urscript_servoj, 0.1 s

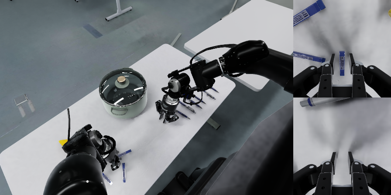R joints 74 -3 -18 54 51 -31 -39, 377 -69 16, -1 19 -98, -100 -2 0, 25. L joints -80 12 47 -51 -57 -9 41, 375 214 16, -6 -20 -98, 97 -25 0, 31. Camera 166 219 725, 43 -36 -83, -64 -77 0
servoj([1.2865, -0.0572, -0.3074, 0.9406, 0.8826, -0.5409, -0.6794]) # right
rq_move(183) # right
servoj([-1.3989, 0.2157, 0.8262, -0.8827, -1.0011, -0.1550, 0.7219]) # left
rq_move(165) # left

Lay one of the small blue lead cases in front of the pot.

rq_move(186) # right
servoj([-1.3954, 0.2137, 0.8265, -0.8777, -1.0002, -0.1581, 0.7217]) # left
rq_move(168) # left
